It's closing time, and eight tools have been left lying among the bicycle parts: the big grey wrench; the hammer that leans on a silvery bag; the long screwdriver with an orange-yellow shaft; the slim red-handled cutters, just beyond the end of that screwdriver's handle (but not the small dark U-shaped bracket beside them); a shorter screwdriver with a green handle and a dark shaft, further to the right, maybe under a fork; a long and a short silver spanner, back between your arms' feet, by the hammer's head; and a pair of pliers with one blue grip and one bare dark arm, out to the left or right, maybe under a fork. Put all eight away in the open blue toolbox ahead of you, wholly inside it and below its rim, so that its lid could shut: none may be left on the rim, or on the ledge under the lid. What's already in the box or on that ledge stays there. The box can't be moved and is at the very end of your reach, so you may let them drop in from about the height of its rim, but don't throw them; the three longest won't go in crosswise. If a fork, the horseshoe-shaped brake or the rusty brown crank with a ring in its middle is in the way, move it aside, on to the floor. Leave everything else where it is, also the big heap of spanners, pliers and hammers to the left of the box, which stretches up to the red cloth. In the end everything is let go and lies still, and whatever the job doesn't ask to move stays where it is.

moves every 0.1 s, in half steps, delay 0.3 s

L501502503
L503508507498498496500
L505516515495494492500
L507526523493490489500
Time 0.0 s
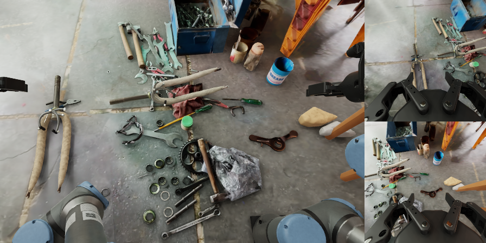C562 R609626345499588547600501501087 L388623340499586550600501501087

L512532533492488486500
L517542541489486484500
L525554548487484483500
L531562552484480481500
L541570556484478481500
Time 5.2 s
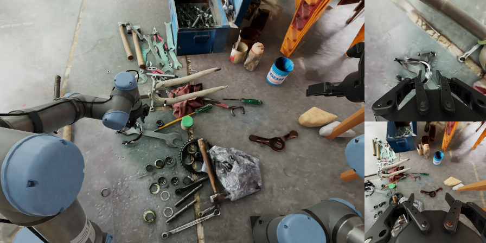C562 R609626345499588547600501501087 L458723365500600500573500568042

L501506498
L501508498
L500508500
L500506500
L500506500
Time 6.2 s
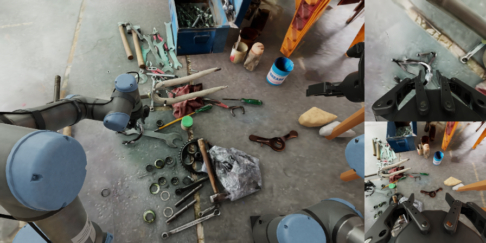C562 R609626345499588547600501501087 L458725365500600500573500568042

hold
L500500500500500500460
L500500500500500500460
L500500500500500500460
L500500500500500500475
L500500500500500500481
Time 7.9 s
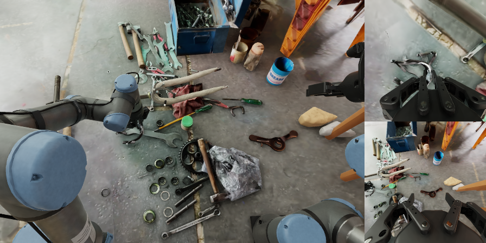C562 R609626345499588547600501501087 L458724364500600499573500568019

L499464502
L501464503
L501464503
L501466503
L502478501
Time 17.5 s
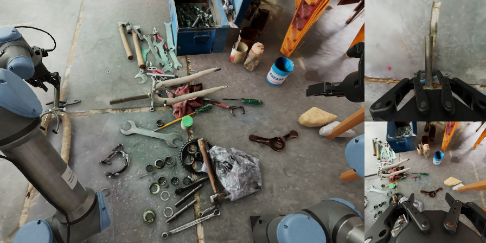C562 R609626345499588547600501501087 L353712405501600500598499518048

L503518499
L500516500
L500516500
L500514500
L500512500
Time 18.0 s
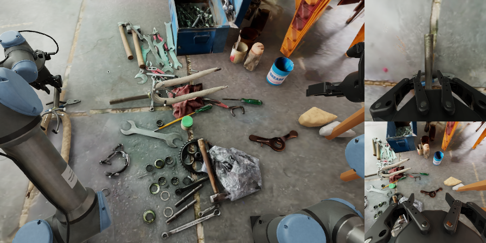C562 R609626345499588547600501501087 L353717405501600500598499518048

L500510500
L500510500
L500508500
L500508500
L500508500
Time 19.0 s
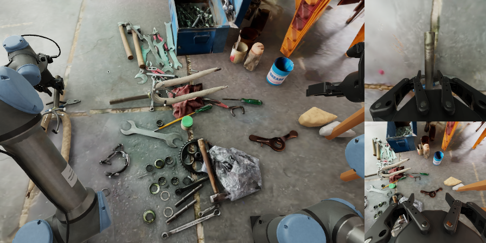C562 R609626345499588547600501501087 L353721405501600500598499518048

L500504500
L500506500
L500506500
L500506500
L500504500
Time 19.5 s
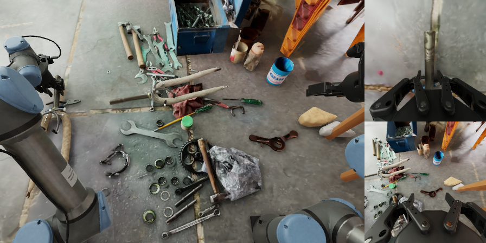C562 R609626345499588547600501501087 L353722405501600500598499518048

L500506500
L500504500
hold
hold
hold
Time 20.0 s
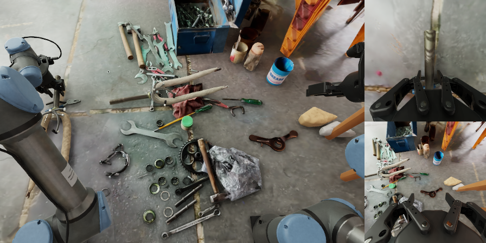C562 R609626345499588547600501501087 L353724405501600500598499518048

hold
L500500500500500500460
L500500500500500500460
L500500500500500500460
L500500500500500500469
L500500500500500500475
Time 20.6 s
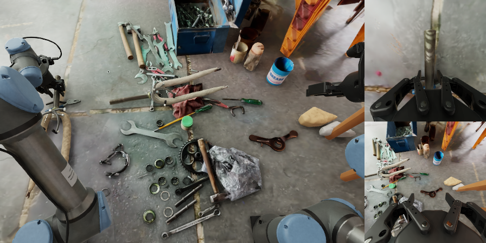C562 R609626345499588547600501501087 L353724405501600500598499518031

L500500500500500500474
L500500500500500500474
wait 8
L500488500502500501490
L498476499506498501490
L496464500509498501490
L496470500509498501490
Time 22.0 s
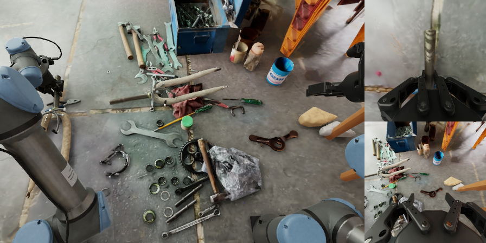C562 R609626345499588547600501501087 L353724405501600500598499518026

L488478497506496501490
L479484492505494503490
L470484488503490502490
L476486493503492502490
L476492493502492501490
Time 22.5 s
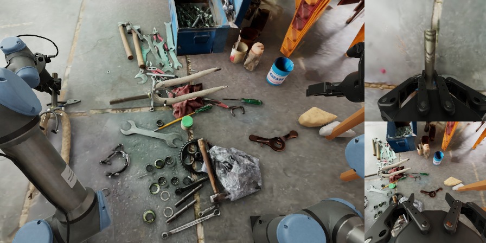C562 R609626345499588547600501501087 L351719404500600505598499521026

L476496490500492500490
L468498487500490500490
L476498490500492500490
L476498490500492500490
L474498489500490500490
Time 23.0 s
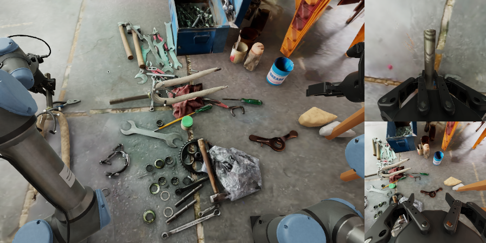C562 R609626345499588547600501501087 L346718401499600506596499527026

L467498485500488500490
L476498490502492501490
L476498490500492500490
L473498491500492500490
L466498486500488500490
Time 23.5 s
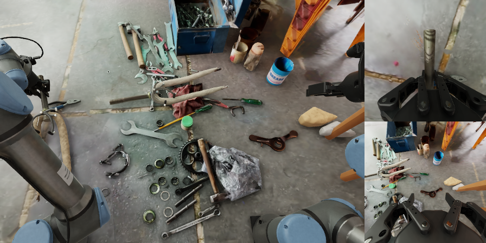C562 R609626345499588547600501501087 L340718399499600506594499534026

L476500490500492500490
L476500490499492502490
L474500489499492502490
L466500486499490502490
L473500491500492500490
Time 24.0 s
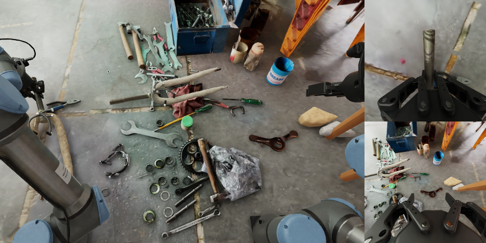C562 R609626345499588547600501501087 L335718397499600505592499540026

L476500490500492500490
L474500489500490500490
L468500487500488500490
L476500490500492500490
L476500490500492500490
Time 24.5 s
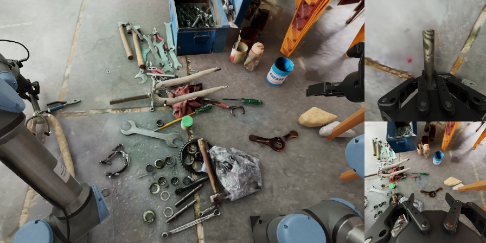C562 R609626345499588547600501501087 L329718394498600505589500546026

L476500490500492500490
L471502487500490500490
L474502489500492500490
L477502491500492500490
L479504492498494499490
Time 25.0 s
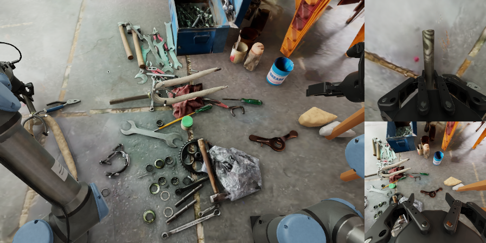C562 R609626345499588547600501501087 L323718391498600505585499553026

L481506493498494499490
L483506494
L484504495500494500490
L486502496
L488502497500496500490
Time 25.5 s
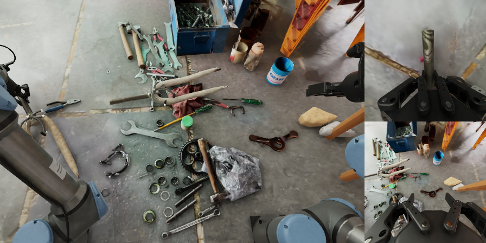C562 R609626345499588547600501501087 L319720389498600503582499557026

L492504498498498499490
L494506499
L496508500497498498490
L496508500
L497508501
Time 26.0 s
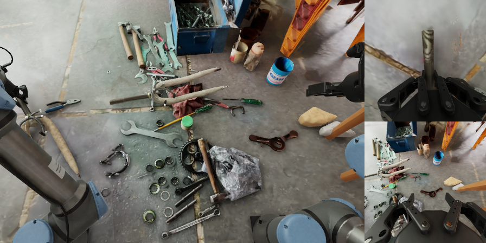C562 R609626345499588547600501501087 L317721389499600503581499559026

L497506501
L497506501498500499490
L498506499
L498504499
L497504498
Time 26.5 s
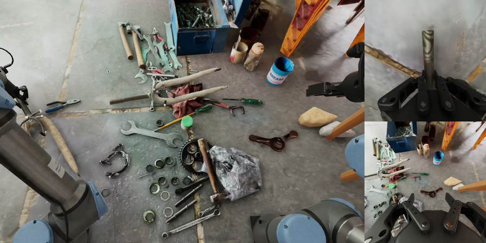C562 R609626345499588547600501501087 L317723389500600501581499559026

L497506498498500499490
L497506498
L498506499
L498504499498500499490
L498506499
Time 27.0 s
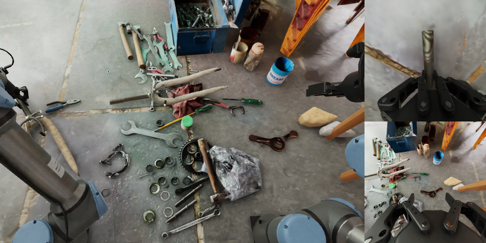C562 R609626345499588547600501501087 L317724388501600500581499559026

L498506499
L498504499
hold
hold
hold
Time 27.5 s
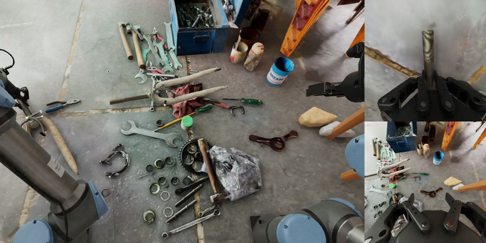C562 R609626345499588547600501501087 L317725388502600499580499559026

hold
L498500499497500501524
L498500499498500499524
L500498500498500499524
L502498501500500500516
L500486500
L499474502
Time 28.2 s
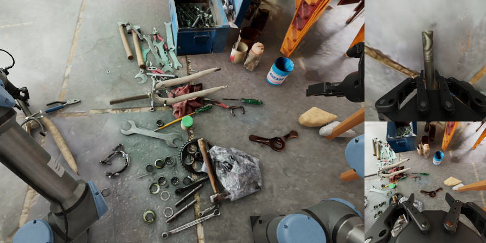C562 R609626345499588547600501501087 L316725388502600499580499559046

L501472503
L501470503
L502470501
L500468500
L499470502
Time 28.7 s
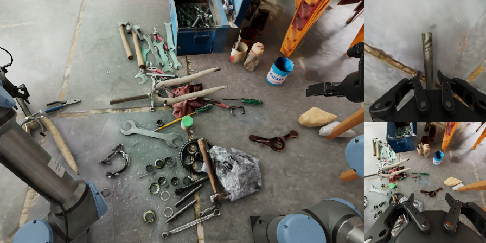C562 R609626345499588547600501501087 L316721388501600498580500559050

L499468502
L499468502
L500480500
L500492500
hold
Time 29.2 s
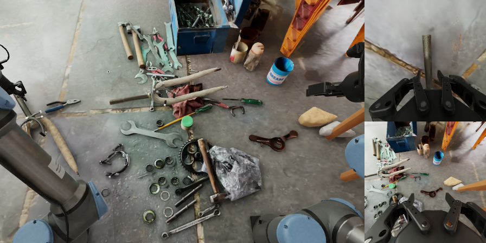C562 R609626345499588547600501501087 L316715388501600498580500559050

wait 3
L502498501
L508498502501508498500
L516496505501516498500
L524496507501528498500
L533498508500536500500
L539498510500544500500
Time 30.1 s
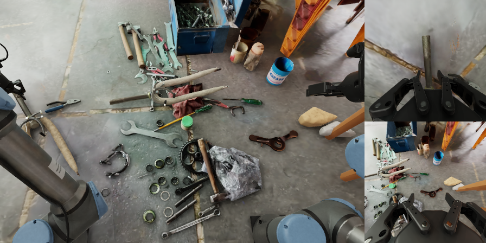C562 R609626345499588547600501501087 L317714389502600499583499556050

L545496511502550501500
L548494513502554501500
L555496513500560500500
L560496513500564500500
L561496512501568498500
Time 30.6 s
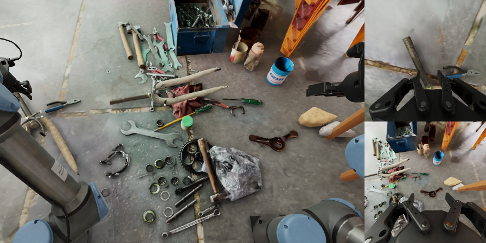C562 R609626345499588547600501501087 L326713391501600499597499525050

L564496511503570499500
L564494511501572498500
L565496509500572500500
L563494508500572500500
L564496506502570501500
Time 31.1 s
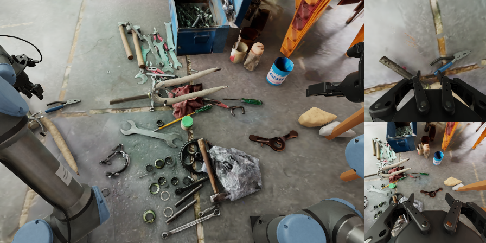C562 R609626345499588547600501501087 L340712393501600499596499473050

L560496506502568501500
L556498504500564500500
L552498504500560500500
L548496501500554500500
L544496501500548500500
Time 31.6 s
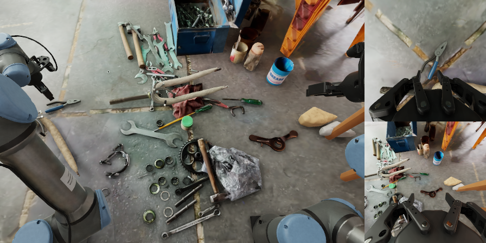C562 R609626345499588547600501501087 L353711395500600499568499427050

L538498500500542500500
L531500500500534500500
L523500500500526500500
L513498501500516500500
L507500500500506500500
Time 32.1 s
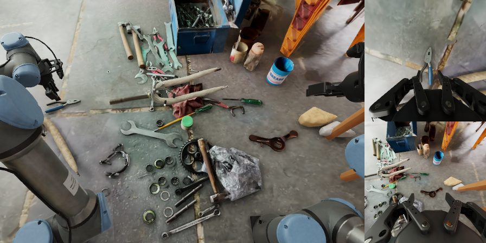C562 R609626345499588547600501501087 L363710395500600499537499407050

hold
hold
hold
hold
L501512503
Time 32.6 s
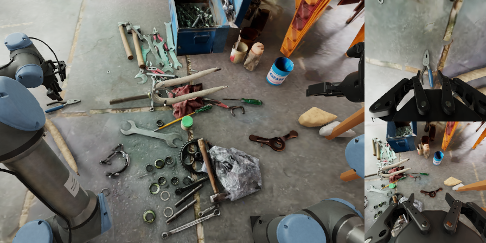C562 R609626345499588547600501501087 L364710395500600499531499405050

L500524504
L499534506
L500526504
L501526503
L501526503
L499532502
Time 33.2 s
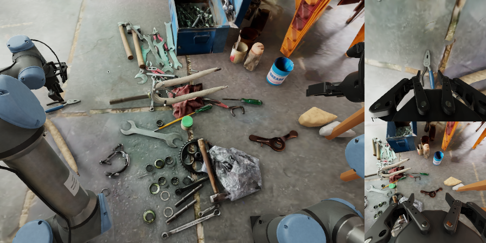C562 R609626345499588547600501501087 L364714396500600499531499405050

L499526502
L500526500
L500522500
L500524500
L500520500
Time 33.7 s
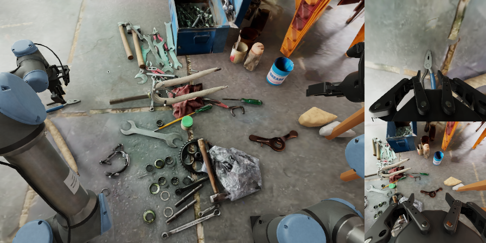C562 R609626345499588547600501501087 L364719397500600499531499405050

L500520500
L501516498
L501514498
L501514498
L500514500
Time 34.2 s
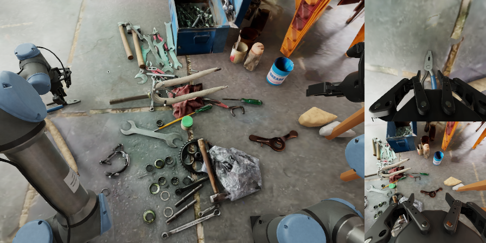C562 R609626345499588547600501501087 L364723397500600499531499405050

L500514500
L500512500
L501510498
L501510498
L501510498
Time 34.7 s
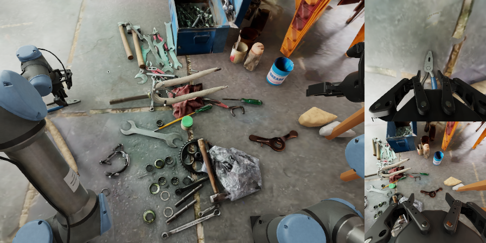C562 R609626345499588547600501501087 L364725397500600499531499405050

L500510500
L500510500
L500508500
L500508500
L500508500
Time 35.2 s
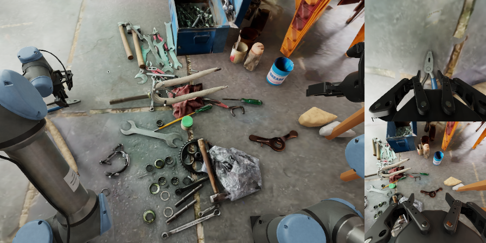C562 R609626345499588547600501501087 L364727397500600499531499405050

L501510498
L501510498
L501510498
L500510500
L500508500
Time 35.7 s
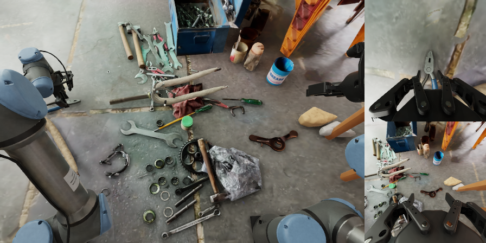C562 R609626345499588547600501501087 L364728397500600499531499405050

L500506500
hold
hold
hold
hold
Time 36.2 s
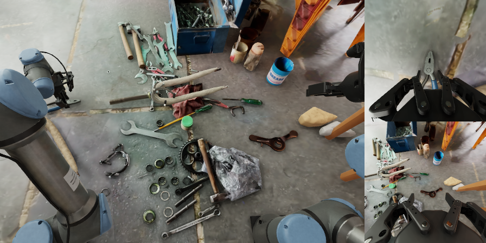C562 R609626345499588547600501501087 L364729397500600499531499405050

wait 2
L500500500500500500460
L500500500500500500460
L500500500500500500460
L500500500500500500468
L501500498500502500474
